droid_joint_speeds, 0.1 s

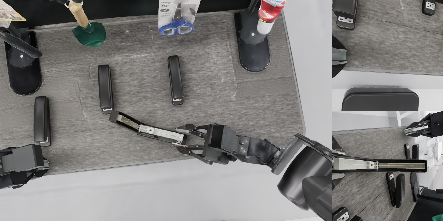R joints -19 -36 61 -72 -25 -11 27, 394 -63 28, 31 82 -49, 94 -35 0, 29. L joints -23 56 -56 -88 4 16 -49, 372 275 20, 4 -40 -91, -100 -9 0, 11. Camera 291 -15 942, 19 -2 -98, -13 -99 0

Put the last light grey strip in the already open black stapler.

[-0.01, 0.08, 0.01, 0.16, 0.03, -0.08, 0.02, 1.00, 0.00, 0.00, 0.00, 0.00, 0.00, 0.00, 0.00, 1.00]
